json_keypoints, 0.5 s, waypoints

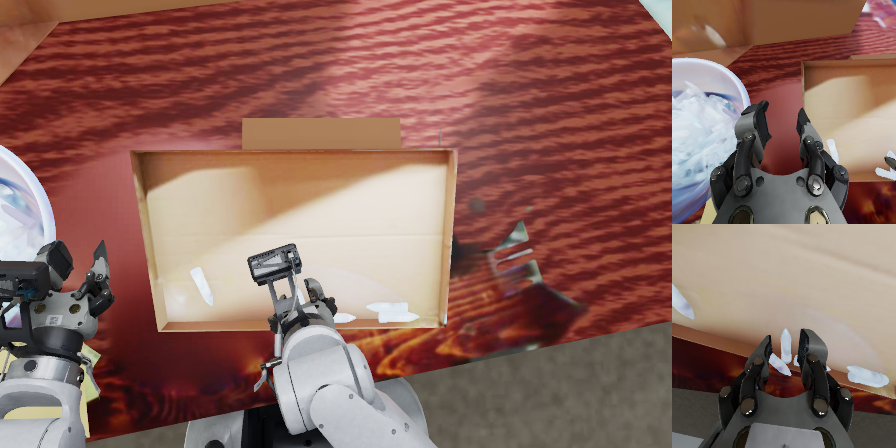R 275 18 42, 40 15 -91, 30 -95 -2, 36. L 341 290 183, 90 -1 -44, -2 -100 -1, 36. Camera 294 -3 850, 12 -5 -99, -1 -100 5
{"right": {"points": [227.2, 0.4, 150.9, 266.3, 44.7, 42.8, 283.4, -8.6, 41.6]}, "left": {"points": [233.1, 291.2, 235.5, 340.5, 262.0, 182.6, 341.3, 318.0, 183.0]}}

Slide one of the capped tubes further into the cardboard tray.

{"right": {"points": [226.7, 0.6, 149.0, 271.3, 28.2, 40.6, 277.5, 9.1, 40.1]}, "left": {"points": [233.1, 291.2, 235.5, 340.5, 262.1, 182.6, 341.3, 318.2, 183.0]}}
